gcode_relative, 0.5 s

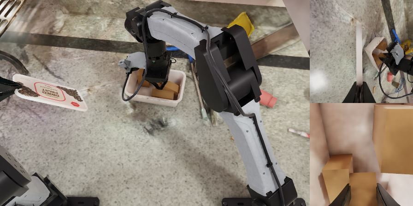R 363 0 55, -3 -7 -100, 98 -18 -2, 26. L 225 321 237, 50 -44 -75, 57 -48 67, 5. Camera -120 -10 730, 52 3 -85, 1 -100 -3

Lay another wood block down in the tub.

T1 G91 G1 X-0.5 Y0.0 Z-0.5 A0.0 B0.1 C0.1 S40.6
T2 G91 G1 X0.0 Y0.0 Z0.0 A0.0 B0.0 C0.0 S0.0
